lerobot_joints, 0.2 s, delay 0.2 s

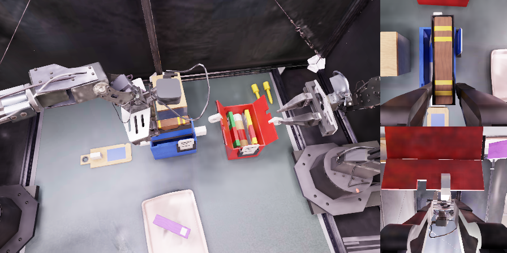R joints -113 -7 68 64 93 -154, 154 -325 157, -1 99 -17, -100 -1 -1, 25. L joints 21 12 -2 -6 61 17, 157 14 181, 1 -31 -95, -100 -5 1, 27. Camera -122 -38 732, 43 -6 -90, -14 -99 0
{"right_j1.pos": -113.1, "right_j2.pos": -7.2, "right_j3.pos": 67.8, "right_j4.pos": 64.0, "right_j5.pos": 92.8, "right_j6.pos": -154.5, "right_grip.pos": 46, "left_j1.pos": 21.2, "left_j2.pos": 11.8, "left_j3.pos": -1.9, "left_j4.pos": -5.7, "left_j5.pos": 61.4, "left_j6.pos": 17.2, "left_grip.pos": 51}

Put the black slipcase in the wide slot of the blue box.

{"right_j1.pos": -113.1, "right_j2.pos": -7.2, "right_j3.pos": 67.9, "right_j4.pos": 64.0, "right_j5.pos": 92.8, "right_j6.pos": -154.5, "right_grip.pos": 45, "left_j1.pos": 21.4, "left_j2.pos": 12.7, "left_j3.pos": 0.8, "left_j4.pos": -6.0, "left_j5.pos": 57.7, "left_j6.pos": 17.9, "left_grip.pos": 29}
